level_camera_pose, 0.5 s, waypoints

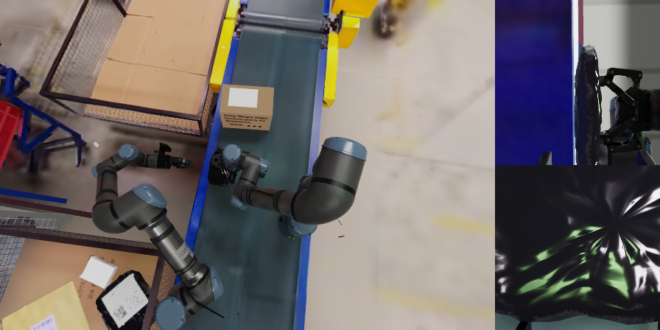R -63 1194 289, -1 100 1, 16 0 99, 88. L -290 1187 327, 100 0 -8, 0 -100 0, 64. Camera 1594, 0 97 26, 100 0 0
R484799322499600501516500599088 L428797332600500492500400500064

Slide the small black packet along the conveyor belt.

R465797325500600500511500599087 L436797329600499493499400500060
